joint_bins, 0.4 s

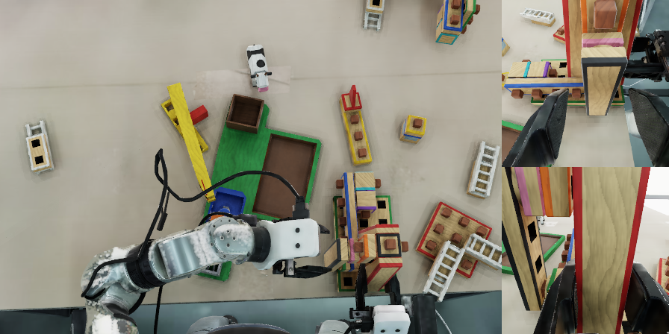R joints 22 -62 50 -22 11 -45 -59, 185 -186 82, 100 -1 0, -1 -100 1, 31. L joints -59 27 -38 -28 -51 66 -21, 202 -104 134, -1 -87 -49, -100 1 0, 51. Camera 78 5 928, 31 -1 -95, -2 -100 0

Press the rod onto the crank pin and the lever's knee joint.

128 128 128 128 128 128 128 0 128 129 129 127 128 128 128 161
